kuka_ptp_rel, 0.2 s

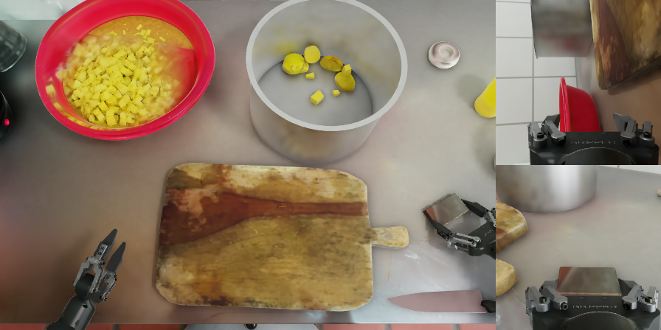R joints -144 25 74 106 54 1 -27, 360 -424 14, 71 41 -57, 50 -87 0, 83. L joints 150 -56 -51 -132 63 -4 -25, 282 255 99, 92 -35 -17, -16 6 -99, 75. Camera 152 1 873, 34 1 -94, 0 -100 -1

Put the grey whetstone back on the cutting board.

R: PTP_REL {A1 -0.28, A2 0.64, A3 1.30, A4 0.57, A5 -0.05, A6 -0.96, A7 -0.58}
R: GRIP(67.1)
L: GRIP(76.2)
